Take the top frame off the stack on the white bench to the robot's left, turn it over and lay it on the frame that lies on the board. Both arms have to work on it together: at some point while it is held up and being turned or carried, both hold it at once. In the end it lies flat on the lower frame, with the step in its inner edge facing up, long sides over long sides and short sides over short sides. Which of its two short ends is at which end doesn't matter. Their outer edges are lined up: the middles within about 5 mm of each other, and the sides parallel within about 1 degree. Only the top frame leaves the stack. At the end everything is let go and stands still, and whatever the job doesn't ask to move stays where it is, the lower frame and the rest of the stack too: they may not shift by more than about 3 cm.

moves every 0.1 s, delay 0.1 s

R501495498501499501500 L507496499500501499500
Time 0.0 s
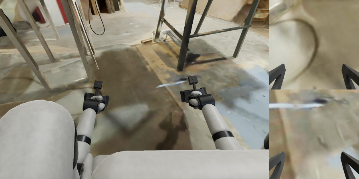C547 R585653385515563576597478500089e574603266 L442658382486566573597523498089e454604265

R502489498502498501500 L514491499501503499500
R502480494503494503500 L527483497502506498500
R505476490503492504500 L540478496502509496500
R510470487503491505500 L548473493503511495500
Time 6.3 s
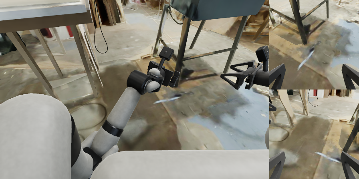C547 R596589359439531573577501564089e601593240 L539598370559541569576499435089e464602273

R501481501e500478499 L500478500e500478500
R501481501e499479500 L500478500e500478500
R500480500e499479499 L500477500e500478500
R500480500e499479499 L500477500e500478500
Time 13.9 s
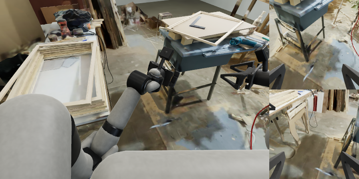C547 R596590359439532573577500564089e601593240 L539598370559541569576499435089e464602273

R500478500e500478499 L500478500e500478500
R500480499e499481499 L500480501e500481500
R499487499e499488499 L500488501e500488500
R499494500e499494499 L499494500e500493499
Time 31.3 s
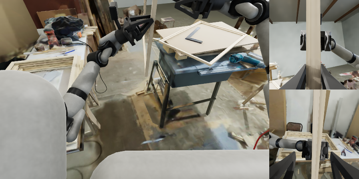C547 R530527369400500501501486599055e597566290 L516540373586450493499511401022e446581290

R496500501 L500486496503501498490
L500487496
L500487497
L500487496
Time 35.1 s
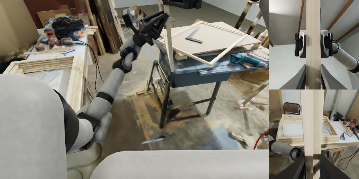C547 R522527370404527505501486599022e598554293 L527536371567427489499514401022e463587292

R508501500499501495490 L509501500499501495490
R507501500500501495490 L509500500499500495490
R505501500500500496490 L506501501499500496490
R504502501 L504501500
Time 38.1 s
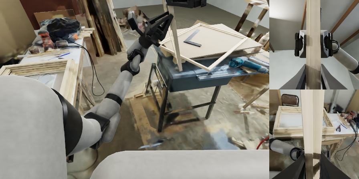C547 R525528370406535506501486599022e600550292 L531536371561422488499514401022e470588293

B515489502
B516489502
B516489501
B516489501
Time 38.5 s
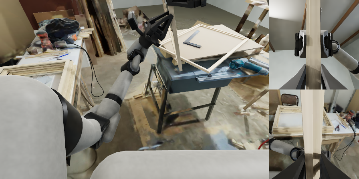C547 R525528370406535506501486599022e600550292 L531536371561422488499514401022e470588293

B516489501
B515489501
B515489502
B515489502
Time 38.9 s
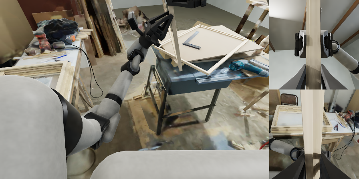C547 R525528370406535506501486599022e600550292 L531536371561422488499514401022e470588293

B516489502
B516489501
B516489501
B516489501
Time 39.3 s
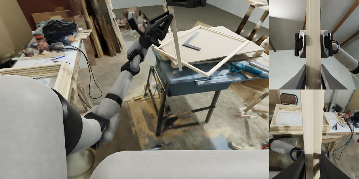C547 R525528370406535506501486599022e600550292 L531536371561422488499514401022e470588293

B516489501
B515489502
B515489502
B515489501
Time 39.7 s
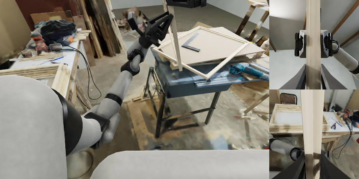C547 R525528370406535506501486599022e600550292 L531536371561422488499514401022e470588293

B516490501
B516490502
B516489502
B516489501
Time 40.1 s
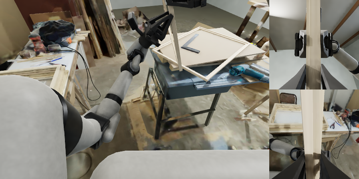C547 R525528370406535506501486599022e600550292 L531536371561422488499514401022e470588293

B515489501
B515489501
B515489501
B516489502
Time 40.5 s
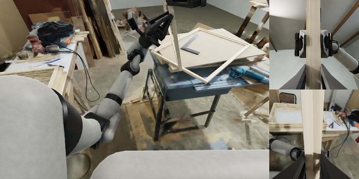C547 R525528370406535506501486599022e600550292 L531536371561422488499514401022e470588293

B516489502
B516489502
B516489501
B516489501
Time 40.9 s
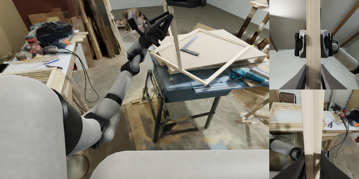C547 R525528370406535506501486599022e600550292 L531536371561422488499514401022e470588293

B516489501
B515489501
B515489502
B515489502
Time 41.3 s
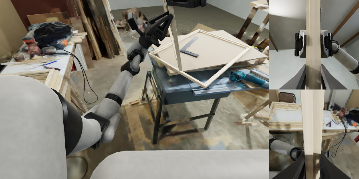C547 R525528370406535506501486599022e600550292 L531536371561422488499514401022e470588293

B516489502
B516489501
B516489501
B516489501
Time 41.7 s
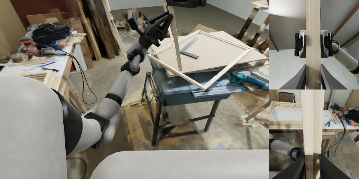C547 R525528370406535506501486599022e600550292 L531536371561422488499514401022e470588293

B515489501
B515489502
B515489502
B516489501
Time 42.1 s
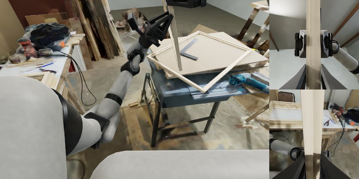C547 R525528370406535506501486599022e600550292 L531536371561422488499514401022e470588293

B516489501
B516489501
B516489502
B515489502
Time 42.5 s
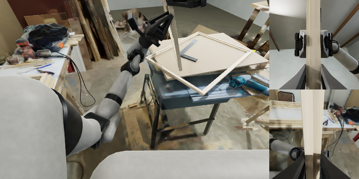C547 R525528370406535506501486599022e600550292 L531536371561422488499514401022e470588293

B515489502
B515489501
B516489501
B516489501
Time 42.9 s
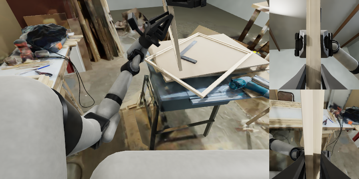C547 R525528370406535506501486599022e600550292 L531536371561422488499514401022e470588293

B516489502
B516489502
B515489501
B515489501
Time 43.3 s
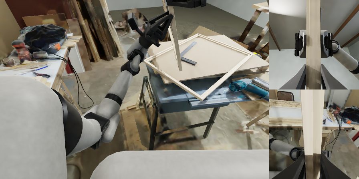C547 R525528370406535506501486599022e600550292 L531536371561422488499514401022e470588293

B515489502
B516489502
B516489501
B516489501
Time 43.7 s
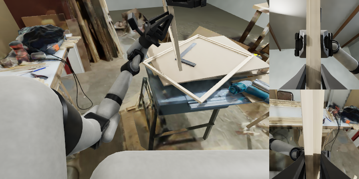C547 R525528370406535506501486599022e600550292 L531536371561422488499514401022e470588293

B516489501
B515489502
B515489502
B515489502
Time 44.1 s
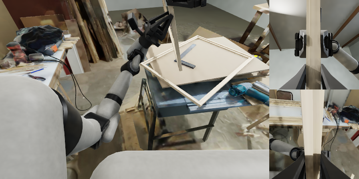C547 R525528370406535506501486599022e600550292 L531536371561422488499514401022e470588293

B516489501
B516489501
B516489501
B516489501
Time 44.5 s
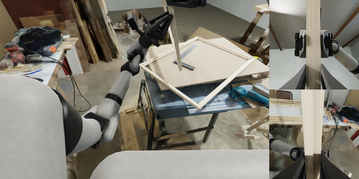C547 R525528370406535506501486599022e600550292 L531536371561422488499514401022e470588293

B515489502
B515489502
B515489502
B516489501
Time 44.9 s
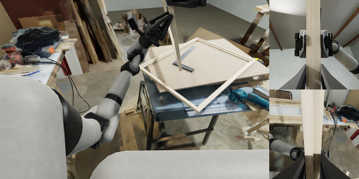C547 R525528370406535506501486599022e600550292 L531536371561422488499514401022e470588293

B516489501
B516489501
B516489501
B516489502
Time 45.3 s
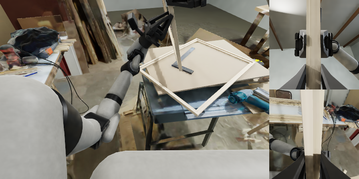C547 R525528370406535506501486599022e600550292 L531536371561422488499514401022e470588293

B515489502
B515489501
B515489501
B511492501
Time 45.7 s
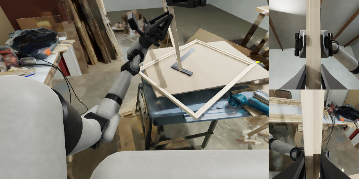C547 R525528370406535506501486599022e600550292 L531536371561422488499514401022e469588293

B508495501
hold
hold
hold
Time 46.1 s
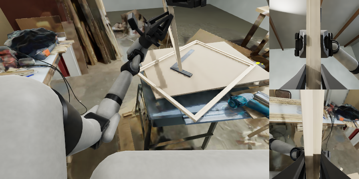C547 R525528370406535506501486599022e600550292 L531536371561422488499514401022e470588293

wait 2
L500500500500500500535
L500500500500500500535
L501500501500500501530
R499497499 L501502501499500501510
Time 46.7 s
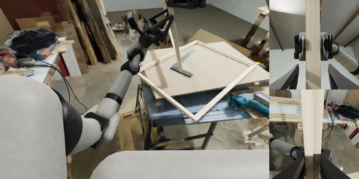C547 R525528370407535506501486599022e600550292 L531535371561421488499514401046e469587293

R499496499 L501503501
R500497499 L500502501
R500497499
R500497500500500498490 L497506501
R500498500500501496490 L493511502
R499498499500501496490 L483520502500500502500
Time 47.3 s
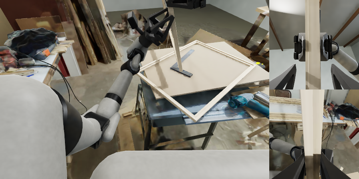C547 R525528370407536506501487599022e600550292 L531535371561422487498515401055e469587293

L473529504499499503500
R521504499500500494490 L466535505497498506500
R544507498500501489490 L465536502497499509500
R561511500501503484490 L461531499498499513500
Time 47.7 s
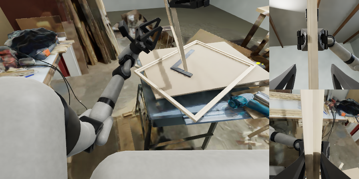C547 R527529370409540505500487599022e601548292 L523544371564424487498515401055e465589291

R565515501501505481490 L460527497497498516500
R560522499500503479490e521466474 L460520493498498518500
R556525499500502479490e517465475 L461517491497498520500
R553526498500499479490 L463513490497498521500
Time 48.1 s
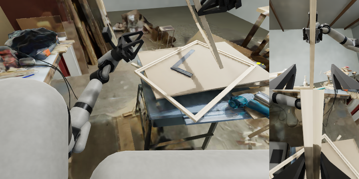C547 R553537369424564508500487599022e610537282 L506556370581441492497511401055e448588285

R549526498501497479490 L465511490497498522500
R541527497501495481490 L467508491497497522500
R537528497501494483490e503482490 L468507490497497522500
R536528497500494484490e501482492 L470505489497498523500
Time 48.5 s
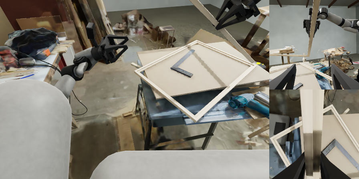C547 R571549367444583505490487599022e613531277 L492559366594467495498507400055e431580278

R536525498501494484490 L471505489496498523500
R532520499503493486490 L472502489497497523500
R528523498502492487490 L472500489497497522500
R527529496500492487490e499491497 L475500490497498521500
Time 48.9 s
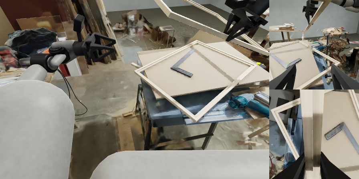C547 R584559366463593502476488596022e613528275 L480560362600497499499503400055e418568272

R528531496500493487490e498489497 L477501490497498520500
R532532497502491486490 L487500493498499512500
R536529501505488486490 L495499497499499505500
R537542498504487486490
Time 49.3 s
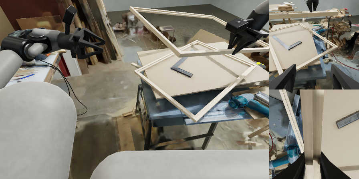C547 R594571364479598498463493593022e613527274 L473559359598517502502501400055e411557268

R537553495502487487490e500507501 L502502499
R532554494500489491490e498508504
R527546497499491494490
R516535503501494498490
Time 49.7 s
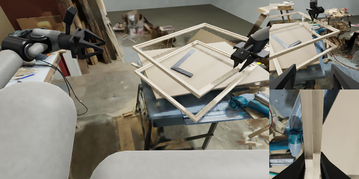C547 R612592361499600499444501583022e613531275 L473559359598518502502500400055e411557268

R510536501500497500490 Le498493500
R506534499 Le498492500
R504529500 L499498500
R500518502e496503506 L499495501
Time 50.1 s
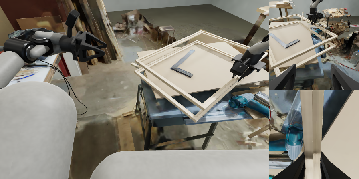C547 R617605361501600498440502580022e612537277 L473561358598518501501498400055e411556268

R498511502e496499505 L499497501
R498503502 L499498501
R498498504
R499498503
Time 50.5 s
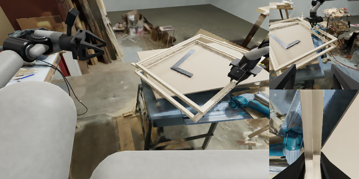C547 R617610361501600498440502580022e612539278 L474560359598518501501499400055e411556268

R499498502
R499498502
R499498502
R500499502
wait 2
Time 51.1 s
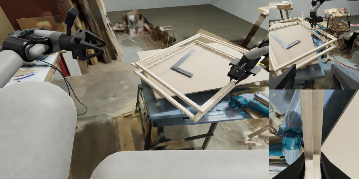C547 R616610362500600499440501580022e611539279 L473560359598518501501499400055e411556268

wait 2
R498506499
R496512498
R497513496
R497513495499499501490
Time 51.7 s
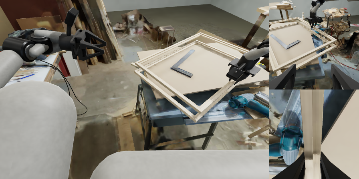C547 R616612362500600500440500580022e611539279 L473560359598518501501499400055e411556268

R498513495
R498510497
R499510497
R498510498
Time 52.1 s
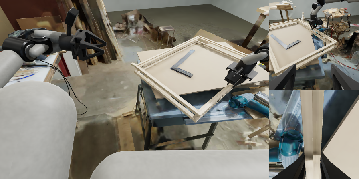C547 R616615361500600500440500580022e612541278 L473560359598518501501499400055e411556268

R497509498
R498509498
R500509498
R500507498
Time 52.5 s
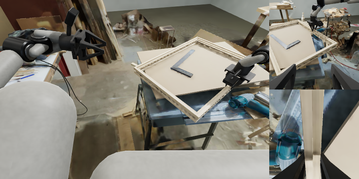C547 R615618361500600500439500579022e611542279 L473560359598518501501499400055e411556268

R500504498
hold
hold
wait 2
R501500501501500500490
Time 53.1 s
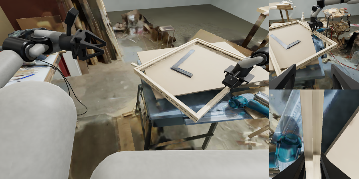C547 R614619361499600499439500580022e611543279 L473560359598518501501499400055e411556268

hold
hold
hold
hold
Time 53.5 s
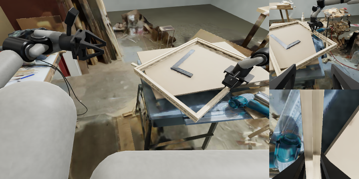C547 R615620361499600500439499580022e611543279 L473560359598518501501499400055e411556268

R500499499500500500535
R501499500500500500535
R501500499499500500530
R500501497499500499510
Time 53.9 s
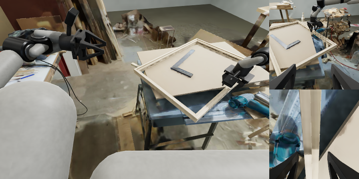C547 R615619362499600501440498580050e611543279 L473560359598518501501499400055e411556268

R501501497
hold
R500501498
R499479497
